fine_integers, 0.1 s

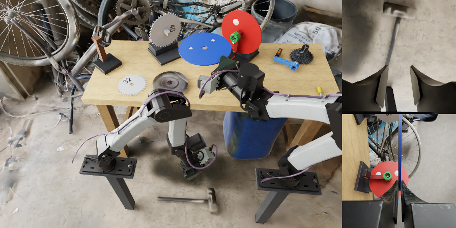R 322 -79 734, 82 57 -1, 0 2 100, 4. L 89 14 247, -9 -42 -90, -92 -30 24, 42. Camera -410 -17 1332, 61 12 -78, 12 -99 -6
32195,-7941,73386,8521,16489,16226,393,8936,1429,24662,22429,-15454,2270,4157

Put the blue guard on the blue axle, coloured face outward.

31646,-7046,73373,7984,16943,16881,0,10184,281,34691,21672,-12212,3807,4232
